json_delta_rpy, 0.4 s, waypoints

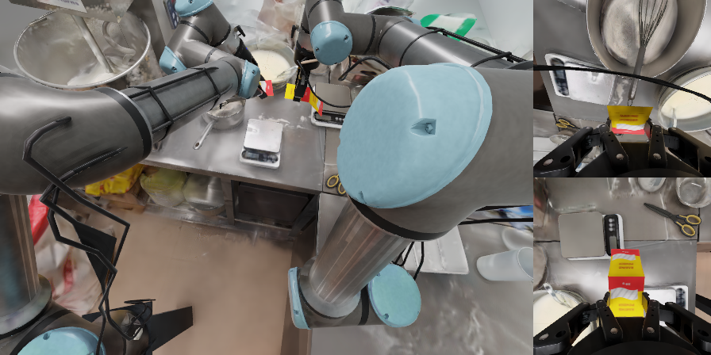R 601 -263 152, 0 0 -100, -94 34 0, 59. L 631 -154 146, -5 -58 -82, 100 -9 0, 58. Camera 57 -2 740, 40 -16 -90, -18 -98 10

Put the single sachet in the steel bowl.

{"right": {"position": {"x": 19.3, "y": -54.4, "z": 9.4}, "rotation": {"roll": 5.3, "pitch": -6.9, "yaw": -24.7}, "grip": 0.24}, "left": {"position": {"x": 14.6, "y": 50.6, "z": 38.5}, "rotation": {"roll": 0.3, "pitch": 0.1, "yaw": -6.9}, "grip": 0.22}}
